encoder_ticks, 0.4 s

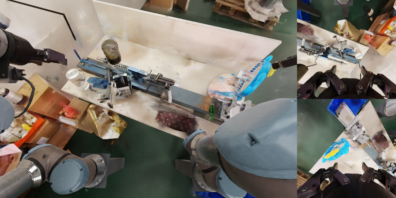R joints 34 -99 98 -90 -67 -80, 438 -530 350, 35 20 -91, -42 91 4, 88. L joints 71 -125 112 -103 -82 -16, 379 358 405, 46 0 -89, 0 100 0, 88. Camera 80 0 752, 42 2 -91, 3 -100 -1
2430,921,3164,1023,1290,1142,88,2857,624,3327,879,1119,1861,88

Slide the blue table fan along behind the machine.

2325,1191,3045,1080,1337,750,88,2857,624,3327,879,1119,1861,88
